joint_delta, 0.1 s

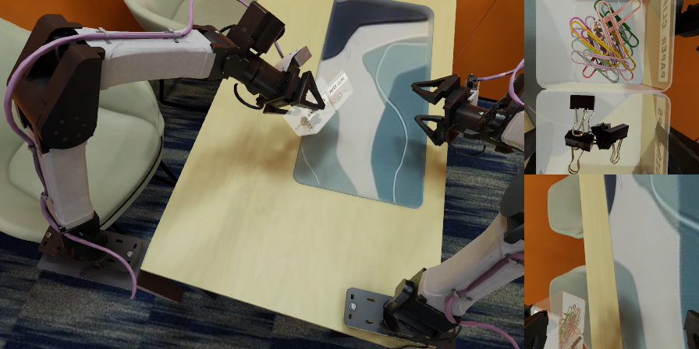R joints -18 107 61 -8 -58 30, 429 -298 125, 55 72 -42, -12 -43 -89, 90. L joints -36 114 84 -21 37 -37, 348 -63 145, 6 -79 -61, -24 -61 76, 69. Camera -89 -66 707, 43 9 -90, 22 -98 0

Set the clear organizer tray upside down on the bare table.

R506564447815408712500 L482559432877545199493
